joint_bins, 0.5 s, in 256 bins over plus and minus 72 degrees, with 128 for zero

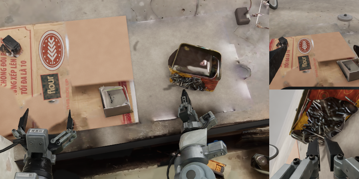R joints -71 75 -4 79 82 38 2, 493 -164 47, 96 -11 -27, -28 -47 -84, 11. L joints 102 -73 -33 -127 -12 12 1, 418 223 263, 95 -13 -28, -15 -99 -4, 101. Camera 108 53 1078, 38 -5 -92, -14 -99 0

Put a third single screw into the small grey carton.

128 131 135 126 125 122 127 30 128 128 128 128 128 128 128 255
